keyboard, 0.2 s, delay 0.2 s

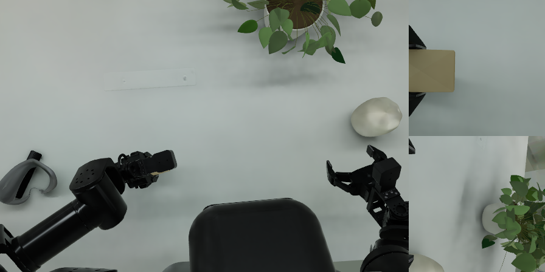R 363 995 122, -30 55 78, 94 2 34, 107. L -154 1110 91, 26 95 16, 28 8 -96, 48. Camera 1186, 0 99 16, 100 0 0

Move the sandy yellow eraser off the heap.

L> d27 f2 w10 k1 e6 j2 x44
